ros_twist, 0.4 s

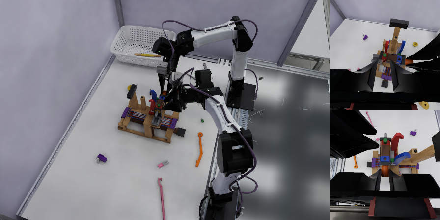R 328 -46 210, 3 87 -50, 100 -2 2, 20. L 300 34 243, 94 17 -28, 18 -98 0, 36. Camera 126 621 1074, 16 -55 -82, -96 -28 -1

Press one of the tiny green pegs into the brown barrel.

right_twist: {linear: {x: 0.000, y: 0.000, z: 0.000}, angular: {x: 0.00, y: 0.00, z: 0.00}}
right_gripper: {position: 0.000}
left_twist: {linear: {x: 0.000, y: -0.002, z: 0.000}, angular: {x: 0.00, y: 0.00, z: 0.00}}
left_gripper: {position: 0.036}
